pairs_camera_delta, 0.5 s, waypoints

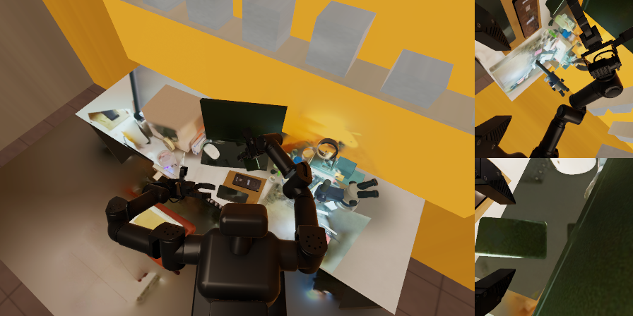R 75 -5 1502, -9 22 97, 94 -30 15, 108. L -107 175 1278, 99 11 -7, -9 22 -97, 108. Camera 1334, -1 -53 -85

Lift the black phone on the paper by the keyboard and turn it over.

R: position x=+3 y=-12 z=+5 rotation rx=+1.4 ry=+1.3 rz=+5.0 | L: position x=+0 y=+0 z=+0 rotation rx=+0.0 ry=+0.0 rz=+0.1 grip=-1
